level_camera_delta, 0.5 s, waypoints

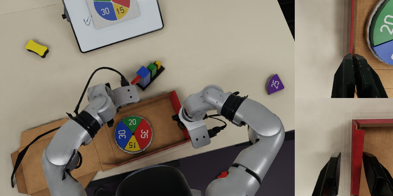R 121 904 204, 3 100 -9, -94 0 -34, 29. L -97 883 245, 13 99 5, 33 1 -95, 2. Camera 929, 0 95 31, 100 0 0

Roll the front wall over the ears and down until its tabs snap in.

R494498506506500502478 L500500500500500500498
